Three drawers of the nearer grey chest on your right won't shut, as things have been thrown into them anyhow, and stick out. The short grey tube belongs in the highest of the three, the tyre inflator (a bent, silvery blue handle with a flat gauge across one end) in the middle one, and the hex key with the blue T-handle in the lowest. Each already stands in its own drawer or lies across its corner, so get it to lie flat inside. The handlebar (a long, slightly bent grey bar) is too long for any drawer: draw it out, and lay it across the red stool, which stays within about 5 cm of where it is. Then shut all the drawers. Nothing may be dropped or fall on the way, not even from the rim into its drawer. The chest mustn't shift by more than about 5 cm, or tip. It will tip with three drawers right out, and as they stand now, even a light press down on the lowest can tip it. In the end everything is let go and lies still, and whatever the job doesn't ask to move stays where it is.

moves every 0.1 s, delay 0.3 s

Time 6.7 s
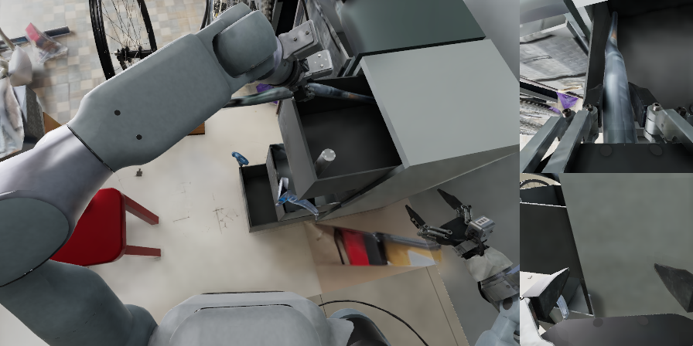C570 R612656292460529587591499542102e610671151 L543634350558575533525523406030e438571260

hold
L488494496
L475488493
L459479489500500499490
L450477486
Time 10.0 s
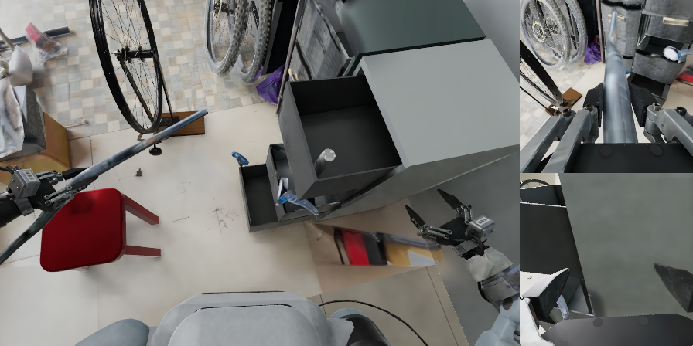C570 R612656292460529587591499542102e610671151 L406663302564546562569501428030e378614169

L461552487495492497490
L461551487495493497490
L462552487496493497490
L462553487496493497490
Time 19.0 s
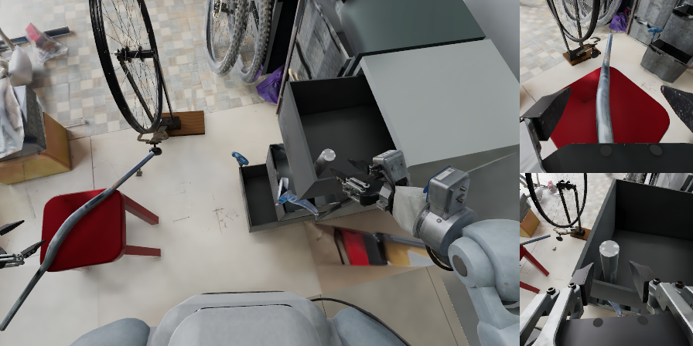C570 R553632301463566566587500549046e597583163 L351705274553549570583487446101e372618179

R492521515
R493516511
R494510509e490487514
R495508507e487488511
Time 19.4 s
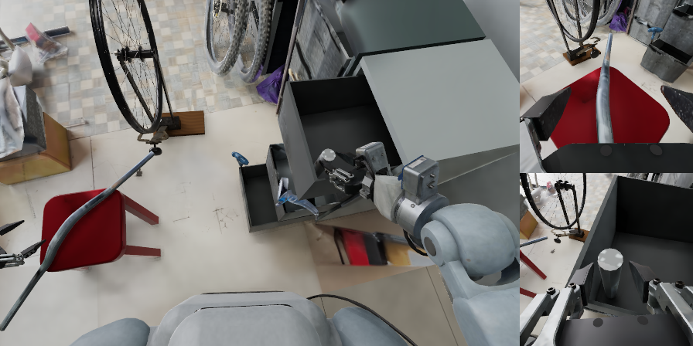C570 R548640309463566566587500549046e591573171 L351705274553549570583487446101e372618179

R498505503500500500460
R498503501500500501460
R499501500500500500467
R500501500500500500471e493496501
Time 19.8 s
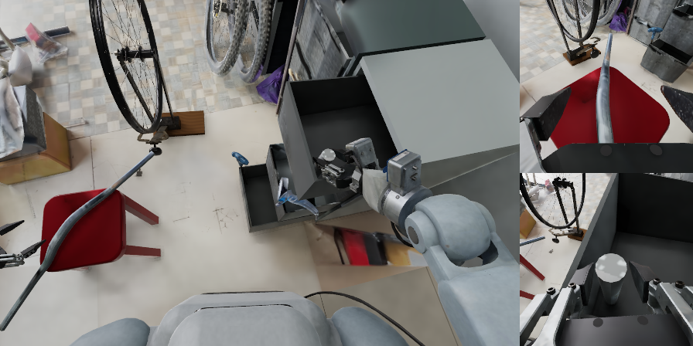C570 R546644312463566566587500549040e588568176 L351705274553549570583487446101e372618179

R500501500500500500471e492496501
R500500500499500500471
R500496500
R499492500
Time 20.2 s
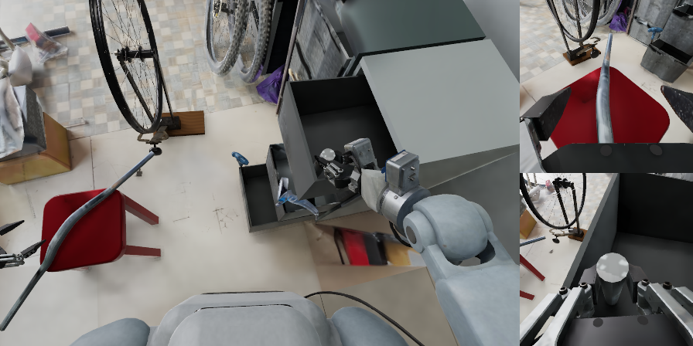C570 R546644312463565566587500549030e586568177 L351705274553549570583487446101e372618179

R499492501
R499493502
R499496501
R499496501
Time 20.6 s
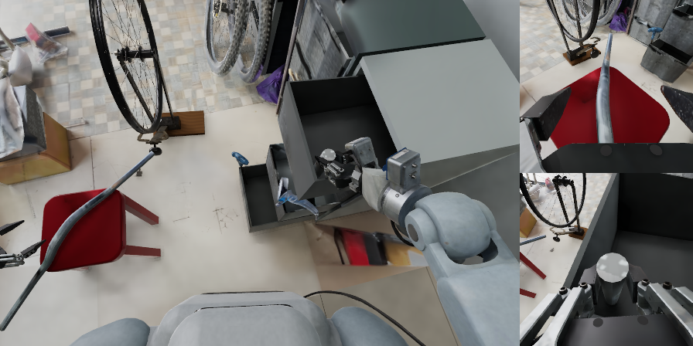C570 R546643312463567565587501549030e586567177 L351705274553549570583487446101e372618179

R499496501
R500497501
hold
hold
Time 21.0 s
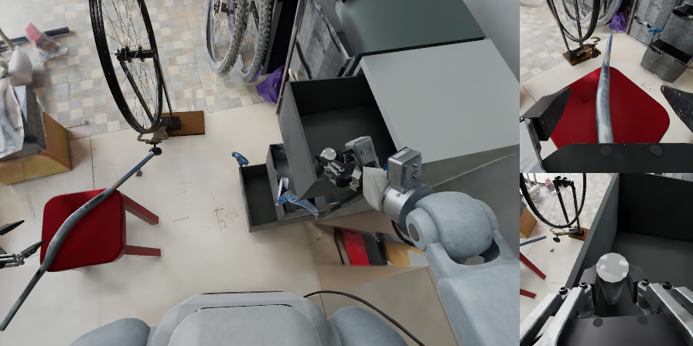C570 R546643312463567565587501549030e585567177 L351705274553549570583487446101e372618179

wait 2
R505502501498504499490
R511503502496507498490
R513504502494509497490
R514504502494509498490
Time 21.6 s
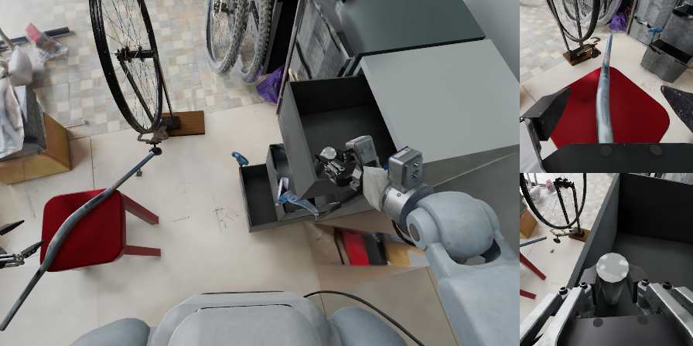C570 R546642312464566565588501548030e584567177 L351705274553549570583487446101e372618179

R514504503494509497490e488493509
R514505503493509497490
R506504512495506498490
R502504522498503499490
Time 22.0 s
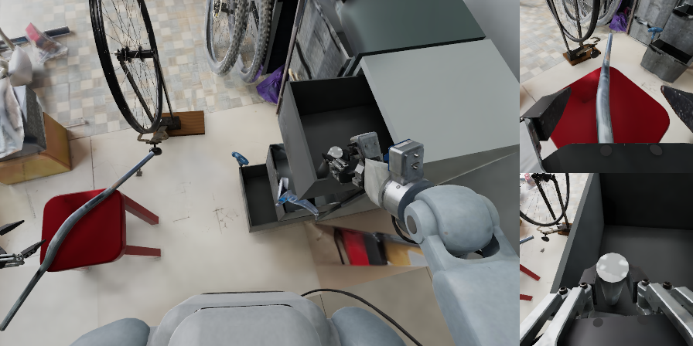C570 R552643313474573564593501536030e577564178 L351705274553549570583487446101e372618179

R498507528e510491535
R495510531e516492539
R492516533
R492520534
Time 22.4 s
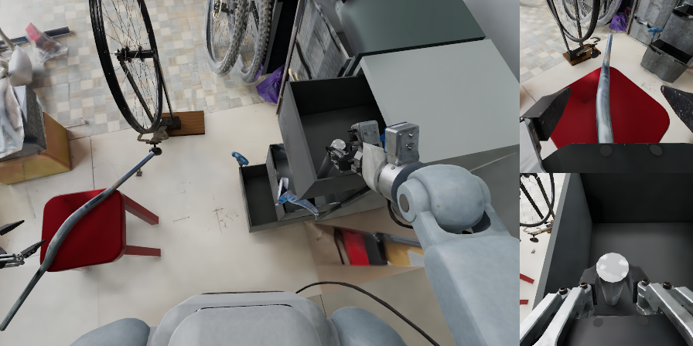C570 R554645319481576562596501529030e574560187 L351705274553549570583487446101e372618179

R494525533498499499490e517499550
R494528531e523503549
R494531529
R494533527498499500490
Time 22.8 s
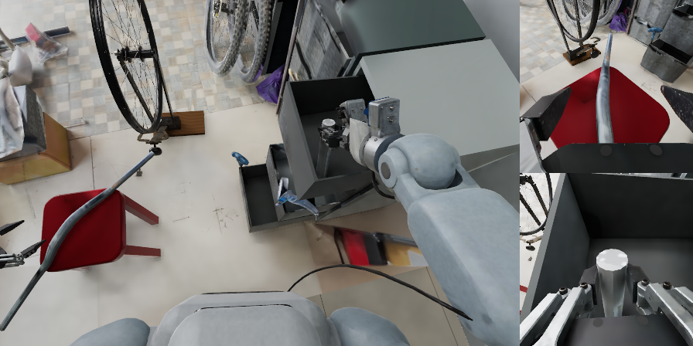C570 R550649334480575563596500529030e577557204 L351705274553549570583487446101e372618179

R495536524e517510545
R496537522e522515544
R495538519498498501490
R495539517
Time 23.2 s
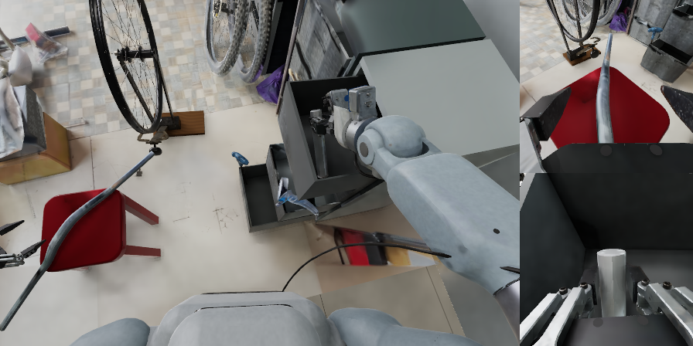C570 R548659347480576562595500530030e581558223 L351705274553549570583487446101e372618179

R498534512
R498528507e516515523
R499522505e519516518
R498520504
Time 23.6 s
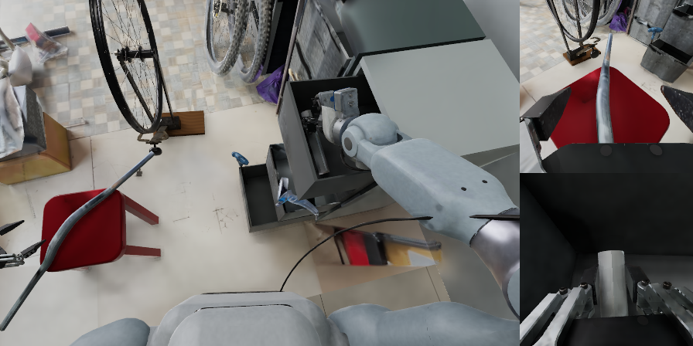C570 R546672355479576561595501532030e586563237 L351705274553549570583487446101e372618179

R498511502500499500514
R500504499500499500514
R500502498500500500511e510505500
R500502498e509505500
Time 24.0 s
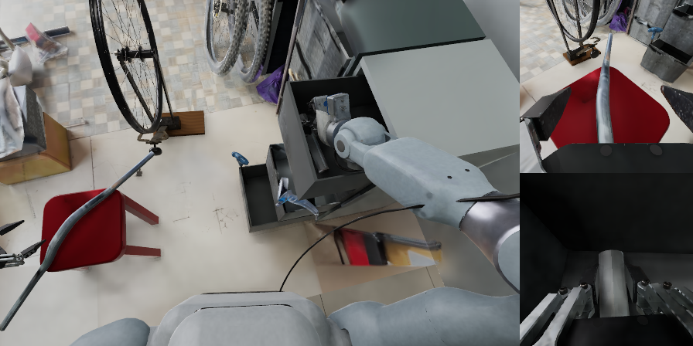C570 R545681358479576561595501532030e590568246 L351705274553549570583487446101e372618179

R498503498
R499503498
R500502498
hold
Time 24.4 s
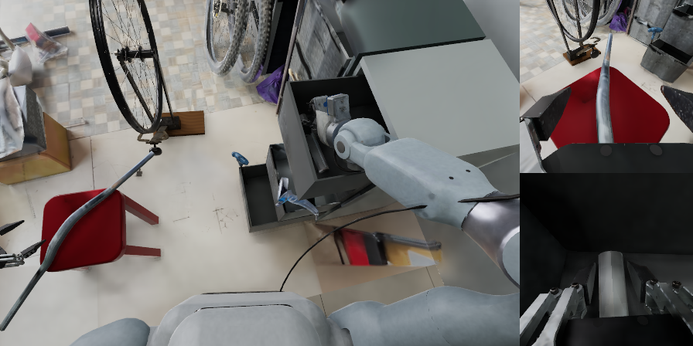C570 R545681358479576562595501532042e592569246 L351705274553549570583487446101e372618179

hold
hold
hold
hold
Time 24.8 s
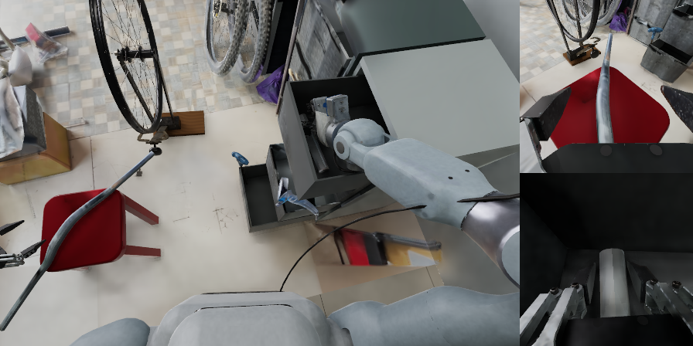C570 R545682357479576561595501532042e592569246 L351705274553548570583487446101e372618179

R501488496
R502476491
R502460488502500501500
R503454484504500501500e521499458
R504447481508500502495e529504450
R502444477510500504495
R502442475510500504493
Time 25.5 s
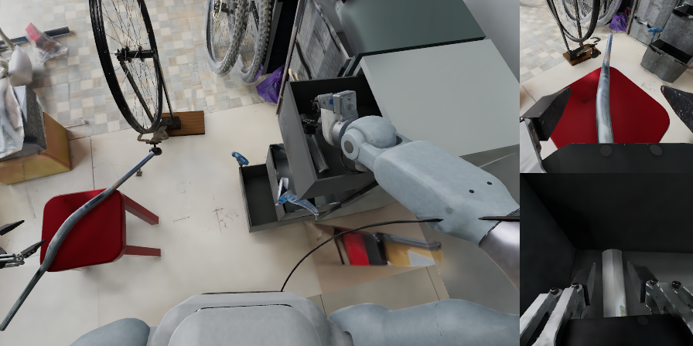C570 R546671353479576562595500532042e595567236 L351705274553548570583487446101e372618179

R504444476510500503495
R491447479513503500494
R478452482515507498500e492498466
R463473488512508494500e476486493
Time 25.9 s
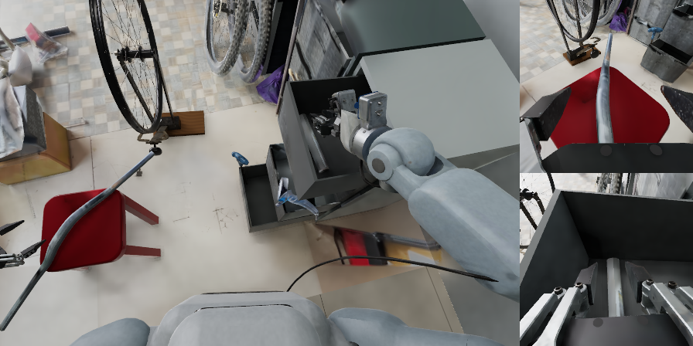C570 R548648344475566571595501532035e604569215 L351705274553548570583487446101e372618179

R457492496510509492500
R456503500508508492500
R460506501506507492500e508505574
R457511505507508493494e488503586
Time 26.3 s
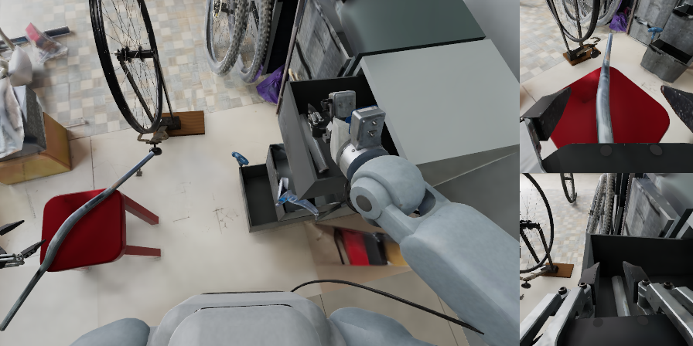C570 R539632339487552585598492520031e601567207 L351705274553548570583487446101e372618179

R454514510509510493494
R474531520507510492480
R498543530507509492482e450511569
R519538527504507494480e486522557
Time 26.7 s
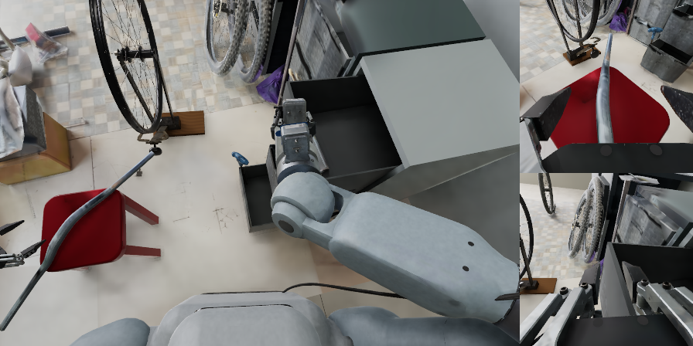C570 R524634341506540591598479503028e591564232 L351705274553548570583487446101e372618179

R523532518500505498490
R529512512501503500500
R531504508e530510502
R539501507e540511494
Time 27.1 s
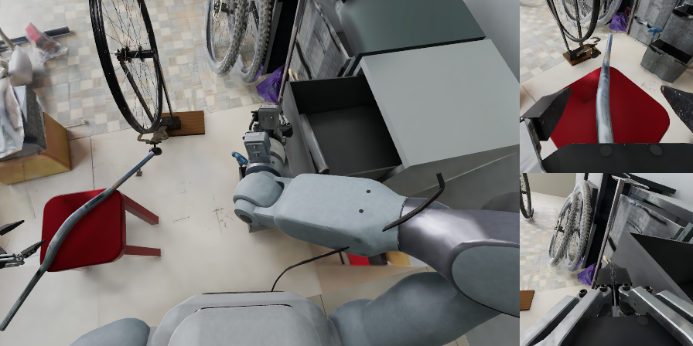C570 R522646350519531593595470491002e573566253 L351705274553548570583487446101e372618179

R550503508
R552503508
R552502507
R552502507
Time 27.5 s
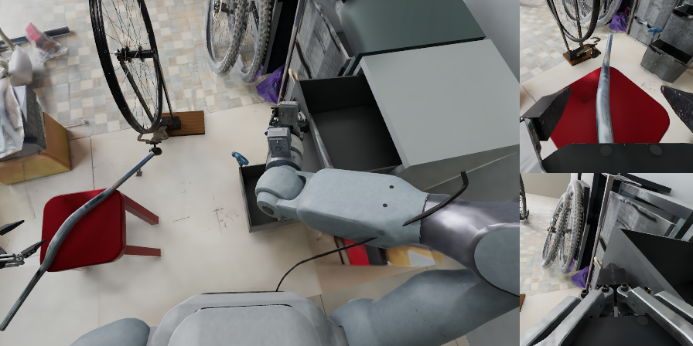C570 R536649355519530594595471490000e585570254 L351705274553548570583487446101e372618179

R552502507
R551502507e537517479
R551502507e536520479
R541502506
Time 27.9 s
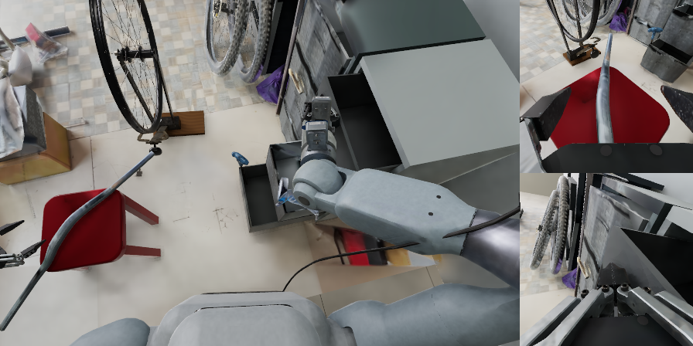C570 R555649359519530594595470490000e600574246 L351705274553548570583487446101e372618179

R531502505
R520500504
R517499502
R511499501
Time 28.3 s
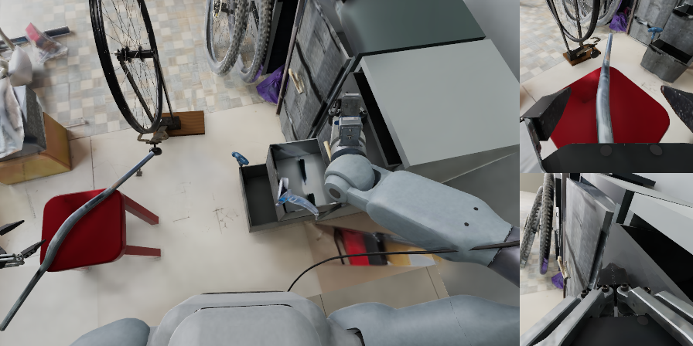C570 R571649362520530593595470489000e612580239 L351705274553548570583487446101e372618179

R509499501
R502499500
R494499498
R495499499
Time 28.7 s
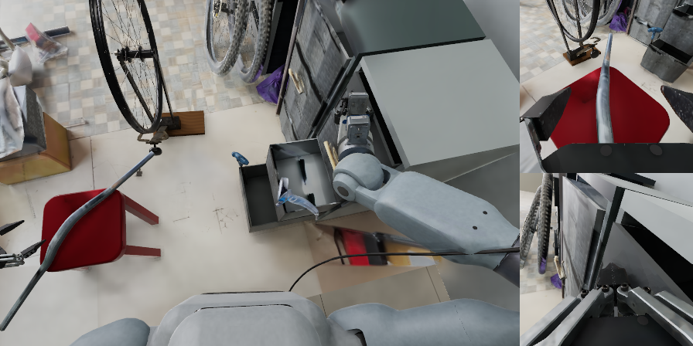C570 R574650363519530593595471490000e614581237 L351705274553548570583487446101e372618179

R496500500
hold
hold
hold
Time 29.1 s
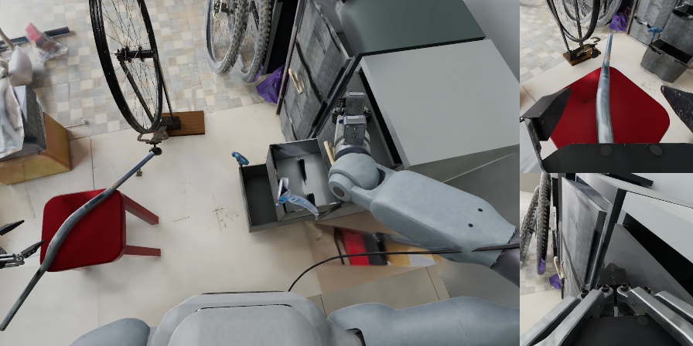C570 R573649363521530593595470488000e612580239 L351705274553548570583487446101e372618179

R489506497499499499500
R477512493
R477535488495495499500
R483555485491492498500
R490565483489492498500
R489564483489492497500e509520519
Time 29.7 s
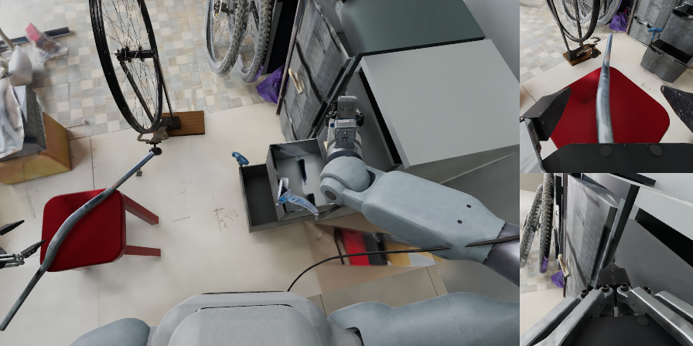C570 R569651362521530593595470488000e610579241 L351705274553548570583487446101e372618179

R489563481489491497514e510521518
R488563479488490498506
R488561474485488497505
R488558469482486495500
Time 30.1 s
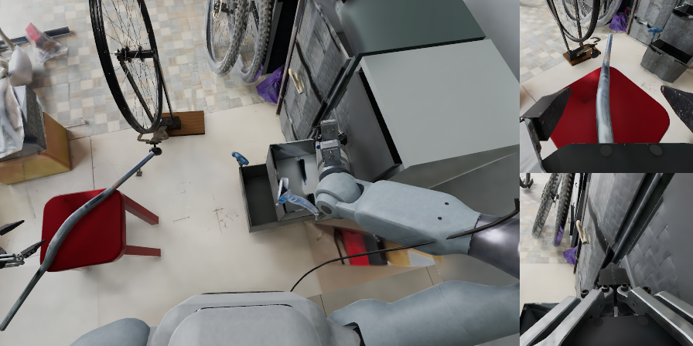C570 R562677355510543590593465506001e611585249 L351705275553548570583487446101e372618179

R489546466481485495509
R489536465480484495509e507499487
R490522467481483495515e506495482
R492514468481483495510
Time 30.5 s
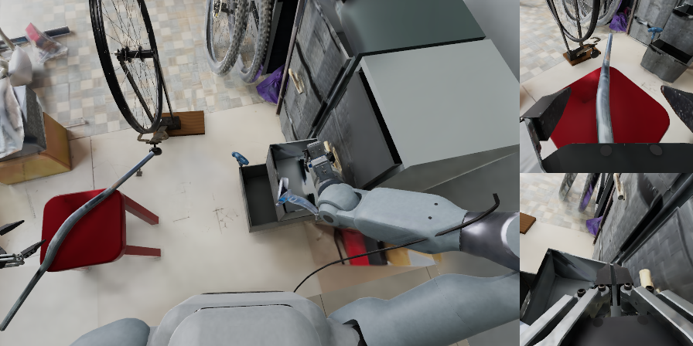C570 R556701343497562578587464533006e612588252 L351705275553548570583487446101e372618179

R494508469482484494515
R494506470482484494511
R493506469481483495516
R494506470481483495511
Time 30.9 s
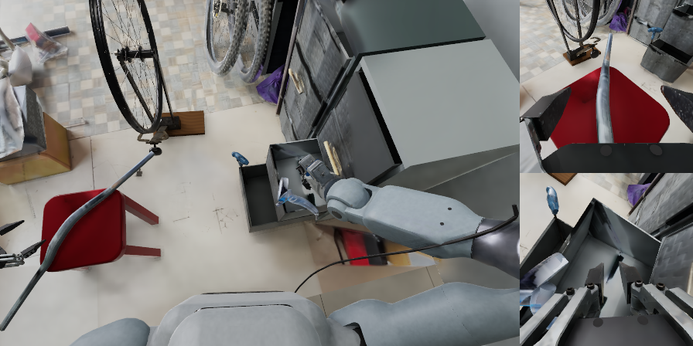C570 R551712327485583553572472564022e612585247 L351705275553548570583487446101e372618179

R494506472483484495515e465480514
R493507473484485495510e457479519
R498506479488489495510
R499504487492493497506
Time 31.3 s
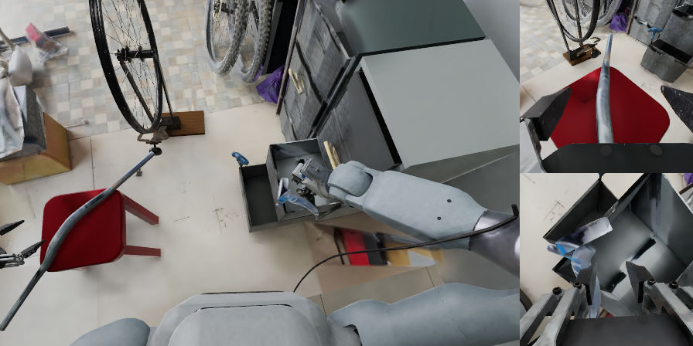C570 R548715312482596523551488586040e605579248 L351705275553548570583487446101e372618179

R499502494496497498500e483494506
Re486494503
hold
hold
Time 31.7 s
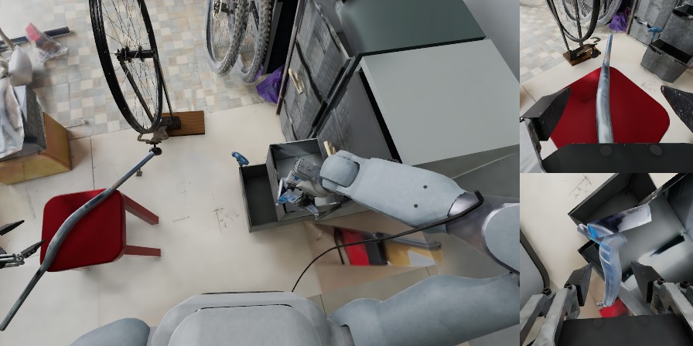C570 R546717304486599506537500593051e594574253 L351705275553548570583487446101e372618179

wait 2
R501511501500499501500
R500522501
R501528499e492511523
R500527499499499500500e490511523
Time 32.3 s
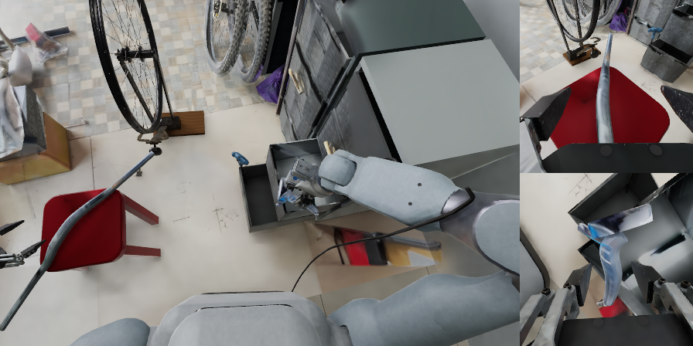C570 R546718304486599505537500593052e590573255 L351705275553548570583487446101e372618179

R501520500
R500514501
R500507501500500499460
R499503500500500500460
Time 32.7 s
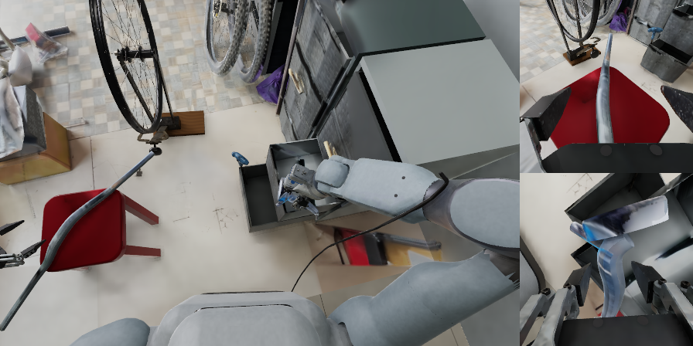C570 R546727304485599505536501593052e588577262 L351705275553548570583487446101e372618179

R499501500500500500460
R500501500500500500470
R500501500500500500470
R499501500500500500470e495498501
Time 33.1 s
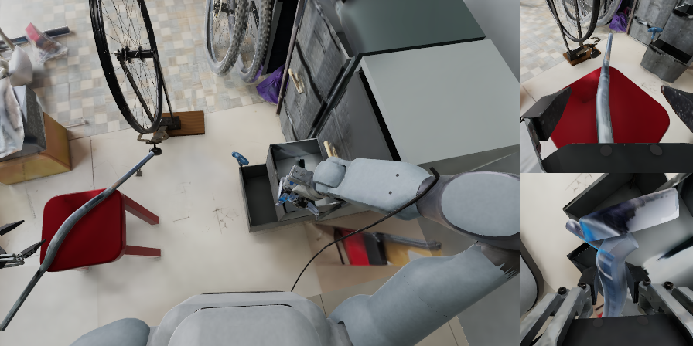C570 R546730305486599504536501593031e587578264 L351705275553548570583487446101e372618179

R500492500e495493494
R500483500
R500480502
R500483502
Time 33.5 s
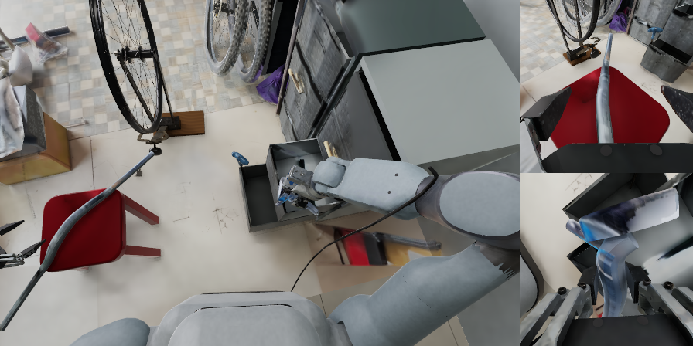C570 R546730304486599504536501593032e587578264 L351705275553548570583487446101e372618179

R500490500
R500496500
hold
hold
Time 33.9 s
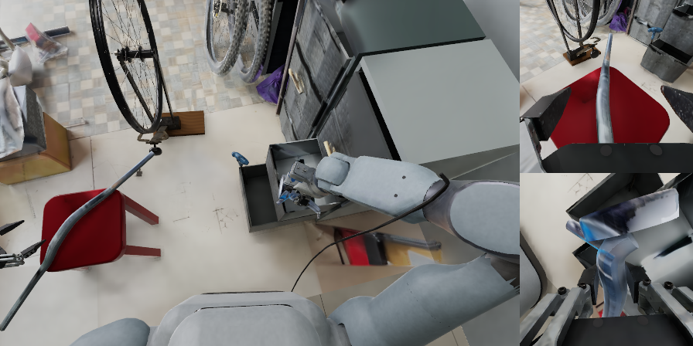C570 R546724305486599504536501593032e586574260 L351705275553548570583487446101e372618179

hold
R503499510499506499490
R506499520499512498490
R508498534499518497490
R510497542498523497490
R512498548498524497490e473505521
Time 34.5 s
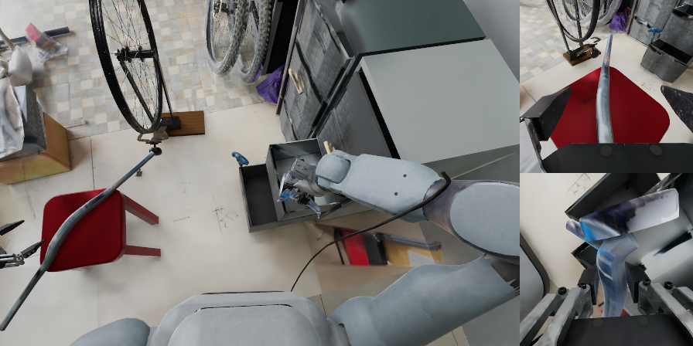C570 R547723305487599503539502592032e586574259 L351705275553548570583487446101e372618179

R513498548499524496490e469506522
R513515539498524495490
R510532531498523496490
R506550515498517497490
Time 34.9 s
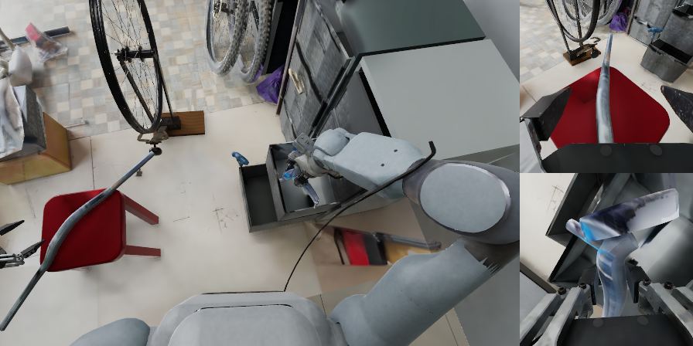C570 R550722321492600503570504572031e578577268 L351705275553548570583487446101e372618179

R504558506499512497490
R502562499499506499490
R501561499e513548527
R502557500e517549523
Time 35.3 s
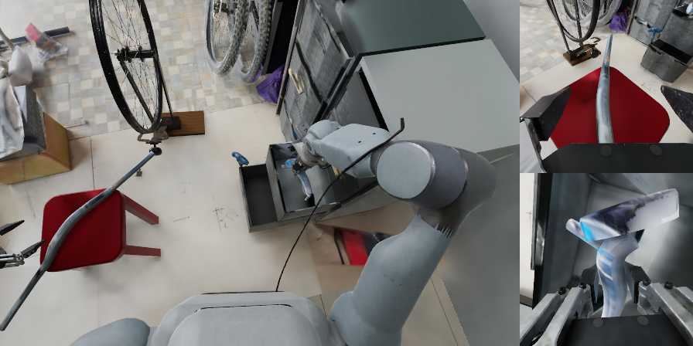C570 R552737331498600502588501548031e571588280 L351705275553548570583487446101e372618179

R499554501
R498541502
R500529501
R499517503e508519504
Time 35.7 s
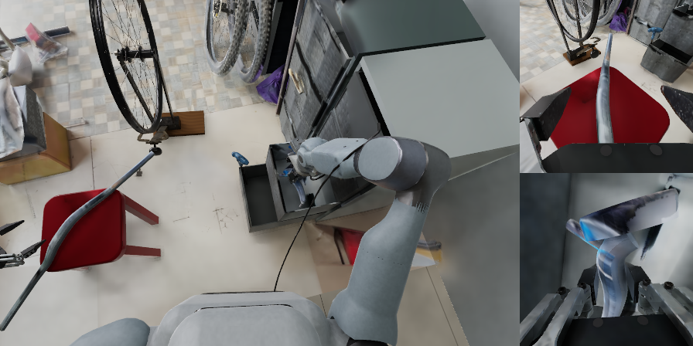C570 R553761331498600501589501545031e573605290 L351705275553548570583487446101e372618179

R500512502e510515502
R500506502500500500520
R500501501500500500520
R500499502500500500516
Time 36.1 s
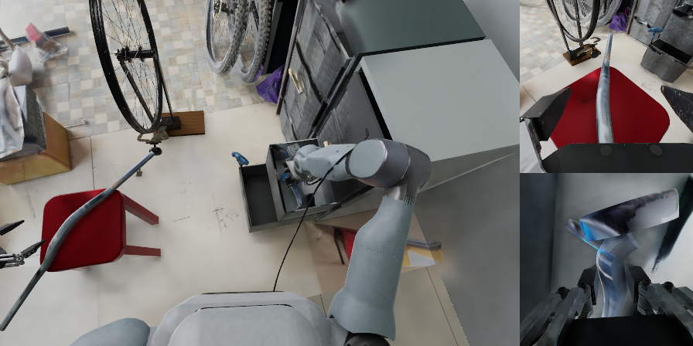C570 R553772331498600501589501545031e573615294 L351705275553548570583487446101e372618179

R500500500500500500505
hold
hold
hold
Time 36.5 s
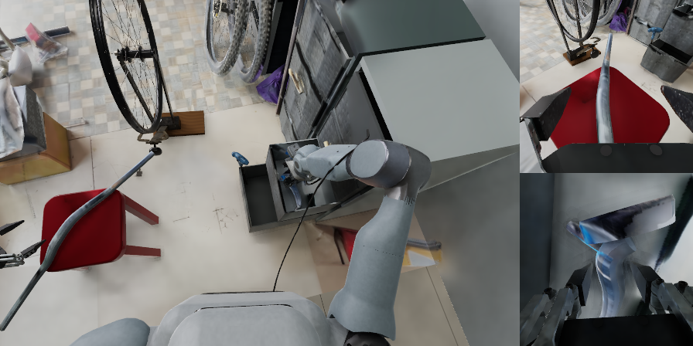C570 R553773331498600501589501545049e574616294 L351705275553548570583487446101e372618179

hold
R500487500
R500474500
R500458497500500500495
R500451489500500500495
R500447481500500500486
R500446473500500500488
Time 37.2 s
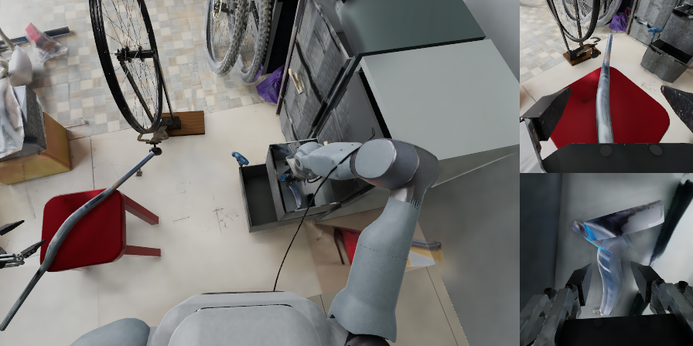C570 R553766331498600501589501545049e575610292 L351705275553548570583487446101e372618179

R496447469501499499482
R493448468502498499487
R476460467508495497489
R462471469514493495494
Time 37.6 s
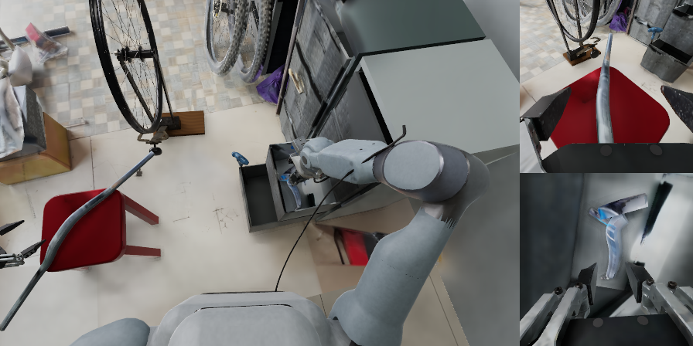C570 R553747325498600502589501545036e579594283 L351705275553548570583487446101e372618179

R449485464515490493500
R448494466517490492500e477499506
R462518467515490493486e484526531
R474540468512491496486
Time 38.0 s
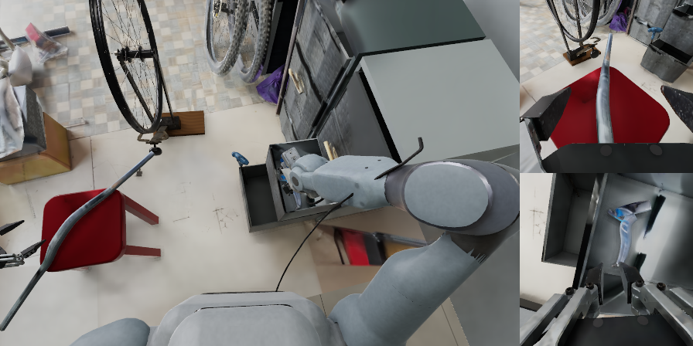C570 R541729313503598519586488550021e573578270 L351705275553548570583487446101e372618179

R500535477506494497485
R518520488501497498494e520527518
R533507502e548519505
R536505502
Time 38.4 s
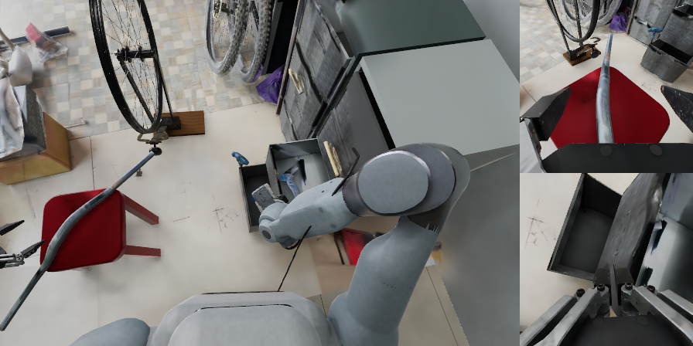C570 R529736304507591541578469555003e563585279 L351705275553548570583487446101e372618179

R546503504
R552502505e543498482
R554501506e545498479
R553501506
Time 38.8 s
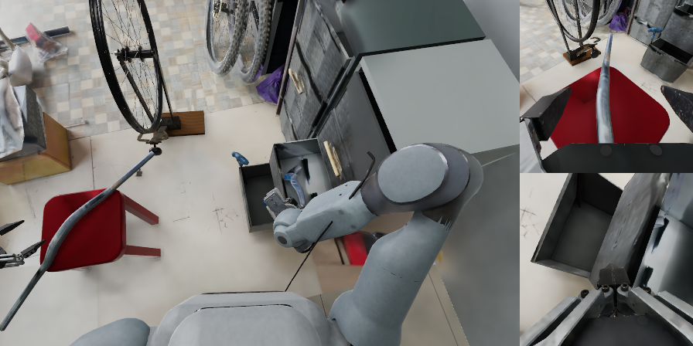C570 R539739305505590543576469556000e575590280 L351705275553548570583487446101e372618179

R551500508
R552500508
R542500507
R533500505e518500486
